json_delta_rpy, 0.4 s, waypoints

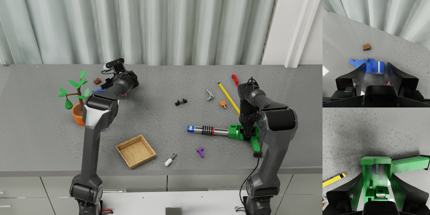R 266 -296 30, -1 -14 -99, -99 16 -1, 58. L 537 238 56, 67 38 -64, 49 -87 -1, 49. Camera -653 64 1065, 71 -2 -70, -2 -100 0

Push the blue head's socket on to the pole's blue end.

{"right": {"position": {"x": 0.3, "y": 0.2, "z": 0.0}, "rotation": {"roll": 0.1, "pitch": -0.1, "yaw": 0.0}, "grip": 0.18}, "left": {"position": {"x": 12.0, "y": 2.3, "z": -30.5}, "rotation": {"roll": -0.1, "pitch": 0.4, "yaw": -0.7}, "grip": 0.50}}
